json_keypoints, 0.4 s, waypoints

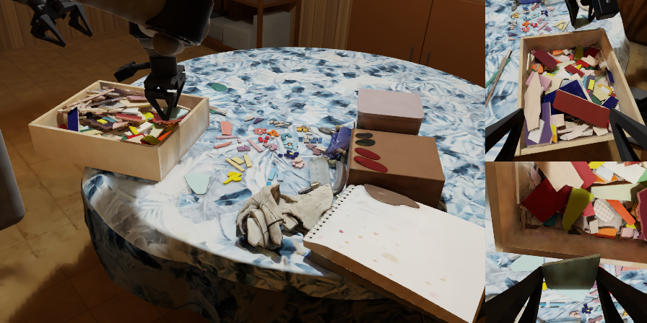R 408 25 138, 4 2 -100, 79 61 5, 54. L 354 324 251, 26 -75 -61, -95 -32 -1, 89. Camera -146 -783 605, 59 61 -53, 72 -70 1
{"right": {"points": [402.5, 22.7, 257.9, 378.6, 2.9, 136.3, 437.1, 47.6, 139.9]}, "left": {"points": [322.4, 413.9, 324.1, 302.0, 306.3, 250.5, 405.4, 341.9, 251.2]}}

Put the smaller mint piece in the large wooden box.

{"right": {"points": [465.1, 104.9, 229.4, 459.0, 101.0, 108.4, 487.0, 119.4, 111.1]}, "left": {"points": [322.5, 413.9, 324.0, 302.0, 306.4, 250.4, 405.4, 341.7, 251.1]}}
